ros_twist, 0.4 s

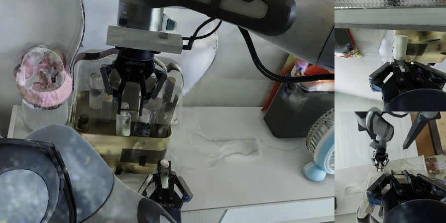R 518 -124 266, -39 4 -92, 14 99 -1, 41. L 490 -226 97, 97 -14 21, 15 99 -4, 22. Camera -3 -3 751, 70 -28 -66, -20 -96 19

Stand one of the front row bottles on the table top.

right_twist: {linear: {x: 0.000, y: 0.000, z: 0.000}, angular: {x: 0.00, y: 0.00, z: 0.00}}
right_gripper: {position: 0.000}
left_twist: {linear: {x: 0.000, y: 0.001, z: -0.025}, angular: {x: 0.00, y: 0.00, z: 0.00}}
left_gripper: {position: 0.000}
